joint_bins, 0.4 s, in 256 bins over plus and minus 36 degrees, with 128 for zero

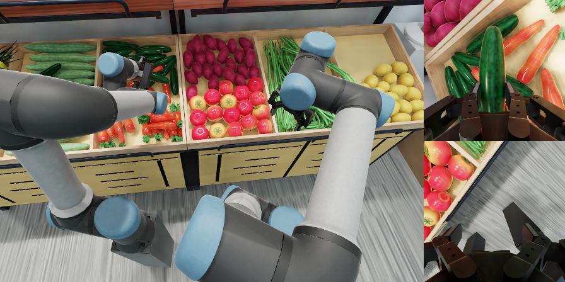R joints -204 -116 117 -89 -91 17, 323 -251 894, -4 0 -100, -66 -75 2, 85. L joints -188 -77 123 -177 -93 99, 617 288 784, 65 -14 -75, -71 26 -66, 33. Camera -171 -18 1539, 53 1 -85, 5 -100 2

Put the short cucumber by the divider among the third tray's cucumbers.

128 128 128 128 128 128 255 133 134 121 146 116 129 47
